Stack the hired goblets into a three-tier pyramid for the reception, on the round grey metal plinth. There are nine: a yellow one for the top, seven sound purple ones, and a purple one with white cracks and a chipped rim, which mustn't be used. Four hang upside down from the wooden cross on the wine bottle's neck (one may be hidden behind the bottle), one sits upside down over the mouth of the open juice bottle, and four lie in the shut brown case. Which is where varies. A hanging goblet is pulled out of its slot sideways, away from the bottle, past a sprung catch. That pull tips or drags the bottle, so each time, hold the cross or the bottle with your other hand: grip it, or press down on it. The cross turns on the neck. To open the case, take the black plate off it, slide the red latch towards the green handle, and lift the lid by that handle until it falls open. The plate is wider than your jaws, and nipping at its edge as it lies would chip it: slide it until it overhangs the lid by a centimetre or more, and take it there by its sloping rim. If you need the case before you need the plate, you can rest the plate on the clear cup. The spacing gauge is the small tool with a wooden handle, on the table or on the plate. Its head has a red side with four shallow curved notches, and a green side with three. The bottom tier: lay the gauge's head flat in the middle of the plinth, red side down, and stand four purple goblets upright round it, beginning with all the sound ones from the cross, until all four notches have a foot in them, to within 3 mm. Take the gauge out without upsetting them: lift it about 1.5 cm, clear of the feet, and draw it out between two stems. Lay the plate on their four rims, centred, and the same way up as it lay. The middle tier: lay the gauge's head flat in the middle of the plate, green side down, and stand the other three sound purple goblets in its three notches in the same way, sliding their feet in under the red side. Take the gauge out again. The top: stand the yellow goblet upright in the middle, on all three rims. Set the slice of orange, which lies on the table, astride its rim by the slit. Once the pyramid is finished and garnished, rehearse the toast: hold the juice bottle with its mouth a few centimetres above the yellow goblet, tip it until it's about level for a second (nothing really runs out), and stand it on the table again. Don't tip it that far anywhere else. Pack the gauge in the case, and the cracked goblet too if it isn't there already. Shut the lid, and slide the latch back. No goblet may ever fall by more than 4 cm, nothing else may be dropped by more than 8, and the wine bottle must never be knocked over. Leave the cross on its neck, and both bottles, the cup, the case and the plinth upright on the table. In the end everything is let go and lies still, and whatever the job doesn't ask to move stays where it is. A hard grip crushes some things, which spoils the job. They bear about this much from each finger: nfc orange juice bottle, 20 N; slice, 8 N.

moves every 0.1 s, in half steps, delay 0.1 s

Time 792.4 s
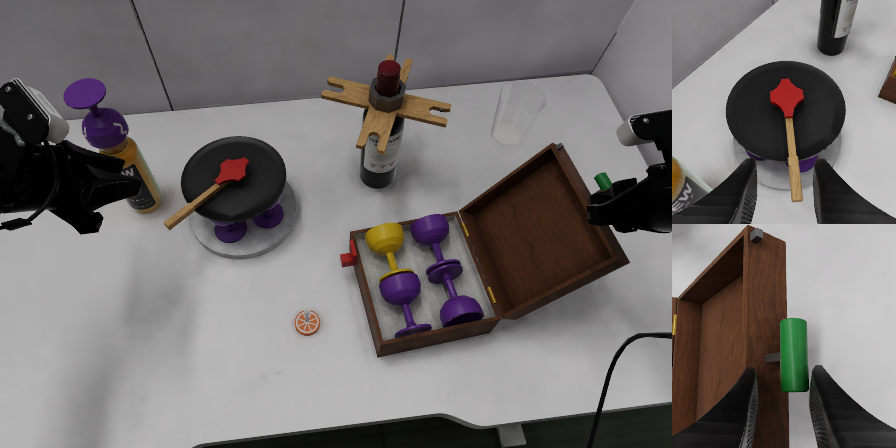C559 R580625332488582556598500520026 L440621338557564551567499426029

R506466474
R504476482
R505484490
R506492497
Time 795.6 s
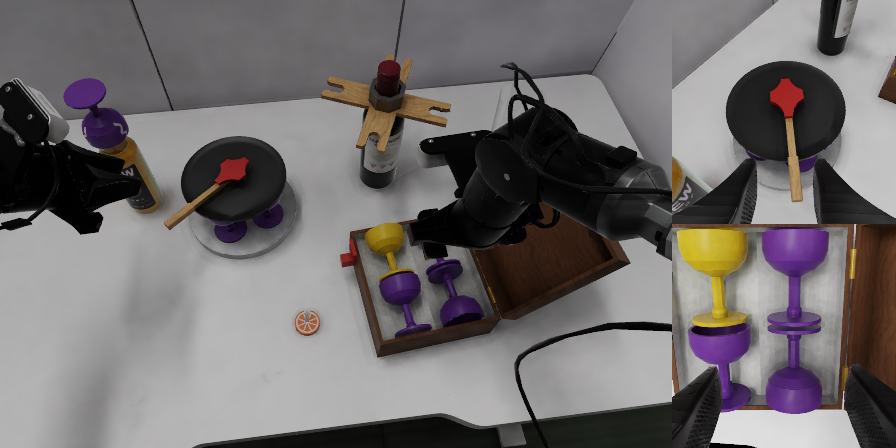C559 R535639323494599515598503520064 L440621338557564551567499426029

R453544490490500497500
R453544492490500497500
R459540492492500497500
R467530493
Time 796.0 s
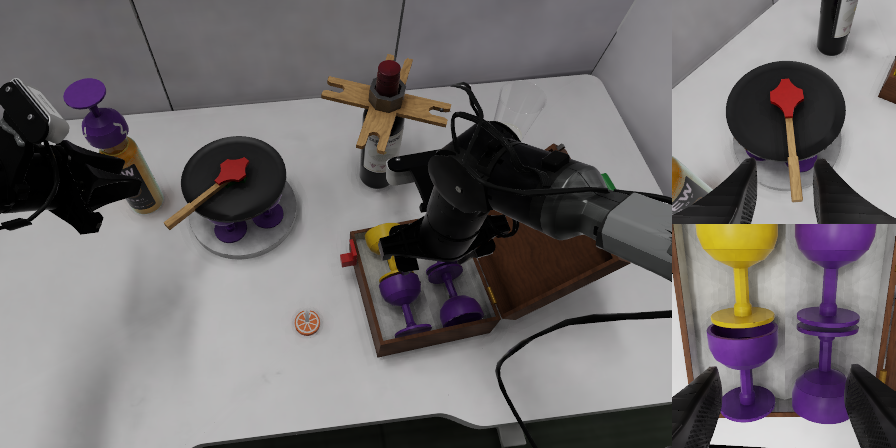C559 R529645322498600509598500520064 L440621338557564551567499425029

R472526493
R474522494496502502500
R476522494
R478522494496500500500
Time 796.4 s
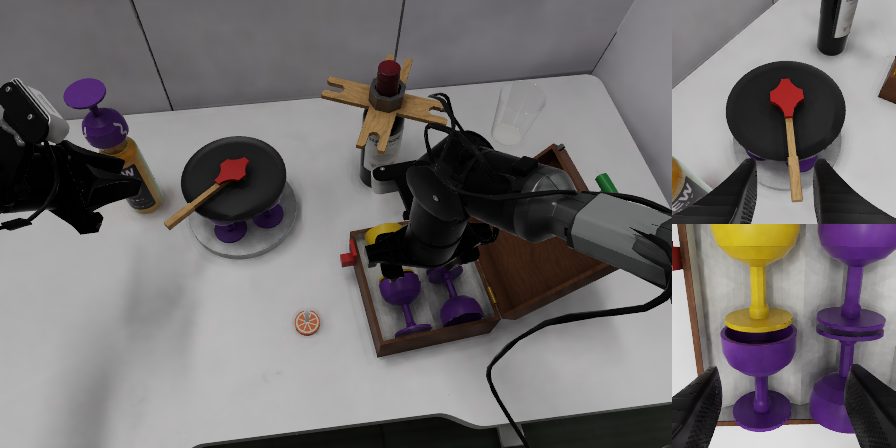C559 R526648321499600508598500520064 L440621338557564551567499425029

R479522492
R478522494496500500500
R480520494
R484516495
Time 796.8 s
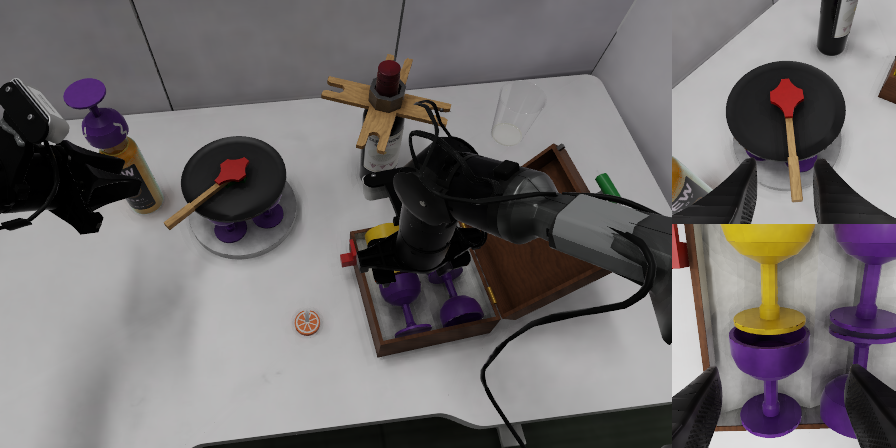C559 R524650320500600506598499520064 L440621338557564551567499425029

R486512495
R488510497
R490510497
R490508497
